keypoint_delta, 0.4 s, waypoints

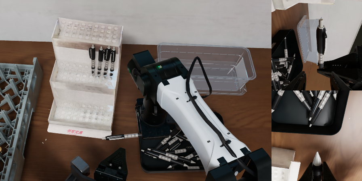R 97 714 331, 0 100 -3, 14 -3 -99, 9. L 29 712 268, 31 18 93, -1 -98 19, 28. Camera 879, 8 84 54, 100 -9 0

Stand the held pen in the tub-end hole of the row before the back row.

R496497500504500495500501513 L507499534498500499501492501
